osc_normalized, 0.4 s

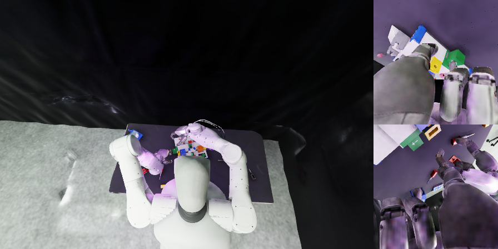R 494 132 159, -31 31 -90, -82 -57 9, 49, tips -44 -65 202, -40 -123 200, -18 -75 99, 1 -78 91, 19 -87 80. L 393 168 80, 9 -30 -95, 96 27 0, 35, tips -45 74 198, -44 120 199, -17 75 101, 3 76 93, 21 82 84. Camera -86 36 1324, 53 2 -85, 8 -100 2

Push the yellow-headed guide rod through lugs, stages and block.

[0.000, 0.000, 0.000, 0.000, 0.000, 0.000, -0.09, 0.000, 0.000, 0.000, 0.000, 0.000, 0.000, 0.000, 0.000, 0.000, 0.000, 0.000, 0.000, 0.000, 0.000, 0.000, -0.142, 0.032, 0.005, -0.033, -0.001, -0.021, 0.28, 0.000, 0.000, 0.000, 0.000, 0.000, 0.000, 0.000, 0.000, 0.000, 0.000, 0.000, 0.000, 0.000, 0.000, 0.000]
